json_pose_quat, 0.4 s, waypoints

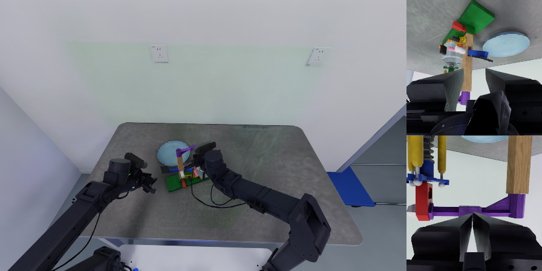R 404 7 264, 83 49 -26, -51 86 0, 0. L 293 184 219, 61 -41 -68, 55 84 -1, 29. Camera -75 -39 849, 70 1 -71, 2 -100 0
{"right": {"position": [0.404, 0.007, 0.264], "rotation": [0.585, -0.210, 0.767, 0.160], "gripper": 0.000}, "left": {"position": [0.293, 0.184, 0.219], "rotation": [0.384, 0.261, 0.878, -0.120], "gripper": 0.029}}

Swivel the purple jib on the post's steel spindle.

{"right": {"position": [0.407, 0.008, 0.263], "rotation": [0.587, -0.209, 0.765, 0.162]}, "left": {"position": [0.294, 0.184, 0.220], "rotation": [0.388, 0.262, 0.876, -0.117], "gripper": 0.030}}
